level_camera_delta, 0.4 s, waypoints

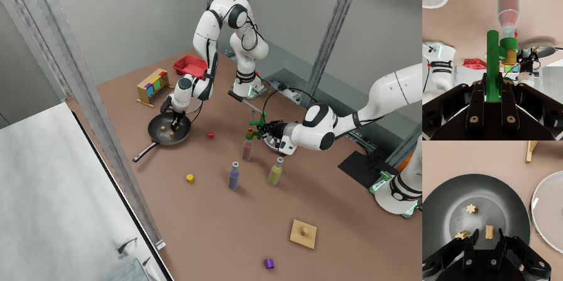R -211 1077 1029, -24 97 8, 32 0 95, 56. L 235 846 810, -51 51 69, -80 2 -60, 21. Camera 1100, 0 76 65, 100 0 0

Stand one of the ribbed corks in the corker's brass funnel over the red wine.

R500500500500500500460 L501504500499500499479
